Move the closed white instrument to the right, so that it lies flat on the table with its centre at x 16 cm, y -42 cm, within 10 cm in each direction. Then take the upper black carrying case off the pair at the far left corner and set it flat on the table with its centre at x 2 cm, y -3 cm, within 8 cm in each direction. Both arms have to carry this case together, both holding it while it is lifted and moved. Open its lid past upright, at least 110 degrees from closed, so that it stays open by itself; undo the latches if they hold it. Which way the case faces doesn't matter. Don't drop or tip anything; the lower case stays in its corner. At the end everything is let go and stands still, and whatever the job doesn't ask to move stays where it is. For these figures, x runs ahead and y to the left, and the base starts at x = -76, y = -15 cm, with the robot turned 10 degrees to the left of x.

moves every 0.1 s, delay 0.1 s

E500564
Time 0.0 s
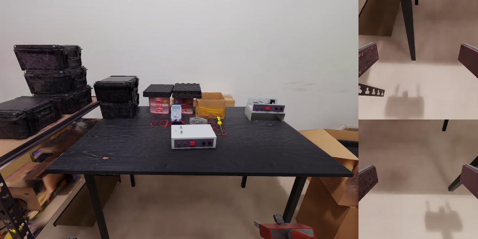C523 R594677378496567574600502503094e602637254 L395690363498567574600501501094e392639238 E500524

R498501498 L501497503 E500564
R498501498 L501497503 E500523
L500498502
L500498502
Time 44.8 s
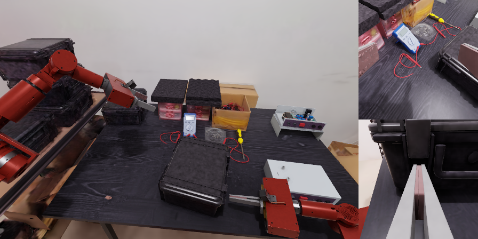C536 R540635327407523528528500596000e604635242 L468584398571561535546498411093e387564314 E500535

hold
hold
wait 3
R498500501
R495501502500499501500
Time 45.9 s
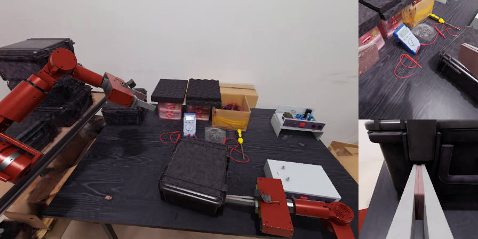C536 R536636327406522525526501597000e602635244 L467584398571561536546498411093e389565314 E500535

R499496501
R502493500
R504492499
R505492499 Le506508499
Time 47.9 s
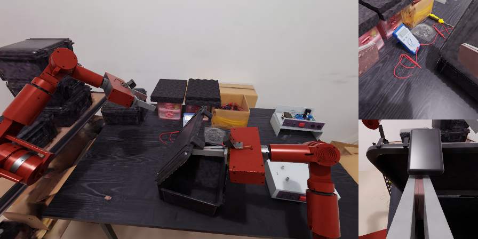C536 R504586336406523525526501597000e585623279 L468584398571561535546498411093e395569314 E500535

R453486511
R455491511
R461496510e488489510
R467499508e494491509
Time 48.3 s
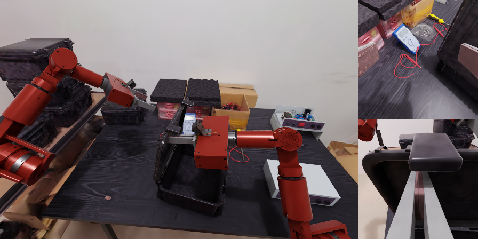C536 R486581341406522525525501597000e574617285 L467584398571561536546498411093e395569314 E500535

R474502506 Le504505499
R478502505 Le505506499
R482503504
R486503504e505496507
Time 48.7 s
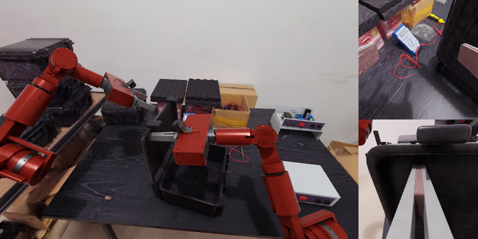C536 R473581344406522524525501597000e570614287 L467584398571561536546498411093e396570314 E500535

R494501502e512497508 L498501499
R501500499 L497502499500499500500
R511501498 L490505497501497500500
R518500495 L483507495501496500500
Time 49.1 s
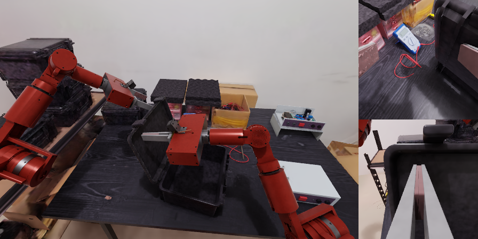C536 R471581344406522524525500597000e572614289 L467584397571560537547499412093e395572314 E500535

R524500494 L479511495500497501500
R527500493e525506500 L479512496500497501500
R531501493e528506499 L479514500e494516494
R535501492 L480516503e496513495
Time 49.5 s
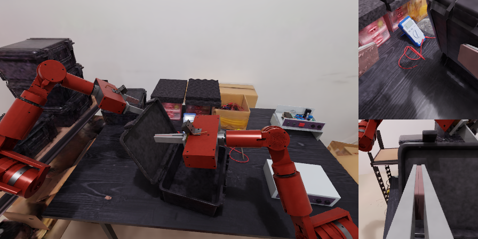C536 R482581341405522524525500597000e580616288 L458589395569561540551500414093e390579311 E500535

R534501492 L482517504
R533501493 L483517505
R524501494 L487513504
R516500496 L491508502
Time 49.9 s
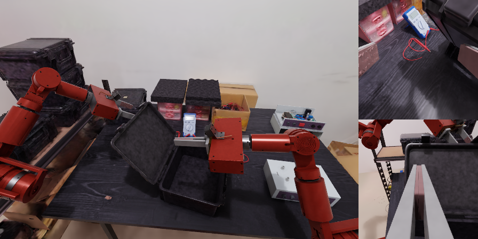C536 R495581338406522525525500597000e589619287 L451596397568561540551500414093e387583309 E500535

R508500498 L496504501
R502500500
hold
hold
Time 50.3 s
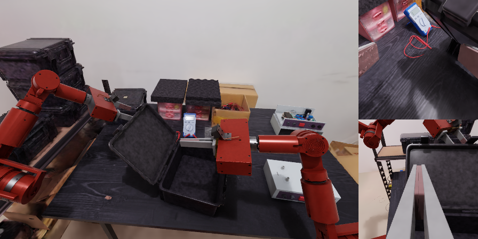C536 R498581337406522525525500597000e592619286 L449597397568561540551500414093e386584309 E500535

R507500497500500500514 L495498500
R513500495500500500513 L490496499
R525501490500500500539 L482493497
R536501485500500500534 L475491497
R539501485500500500540 L473490497
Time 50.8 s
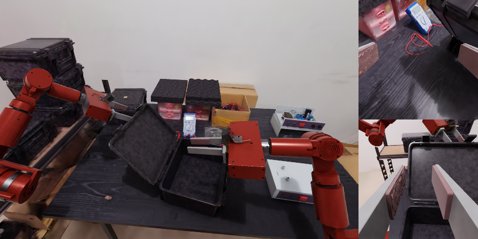C536 R504581334405522524525500597029e596620284 L445596396568561540551499414093e384583308 E500535

R538500485500500500534 L474489496
R528500489500500500532 L480492497
R518501493500500500516 L487495499
R509501497 L494498500
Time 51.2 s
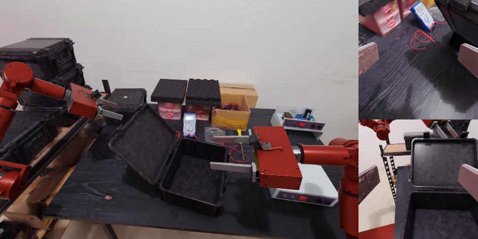C536 R520581329405521524525500597090e606622279 L435592395568561540551499414093e378581307 E500535

R502500499
hold
hold
hold
